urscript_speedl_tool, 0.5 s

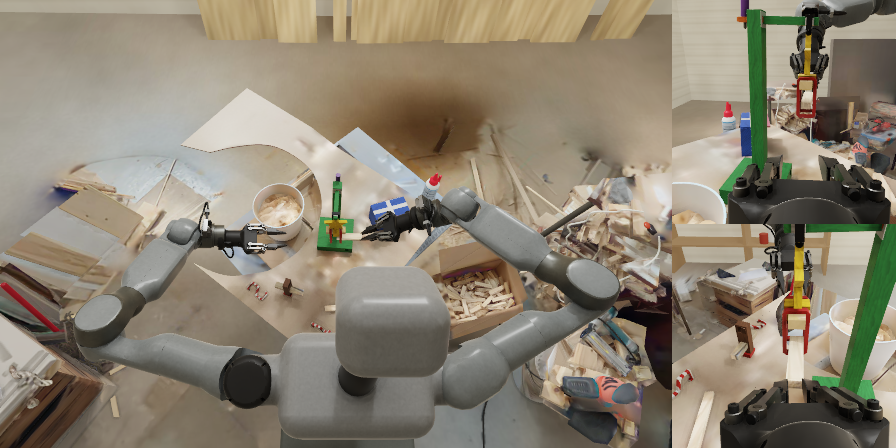R 73 1111 553, -82 57 -4, -6 -2 100, 17. L -168 1126 552, 97 24 10, 10 -1 -99, 41. Camera 1295, 0 88 47, 100 1 0

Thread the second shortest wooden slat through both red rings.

speedl(in_tool([0.006, 0.000, 0.007, 0.01, 0.00, 0.02]), a=5) # right
rq_move(255) # right
speedl(in_tool([0.000, 0.000, 0.000, 0.00, 0.00, 0.00]), a=5) # left
rq_move(134) # left
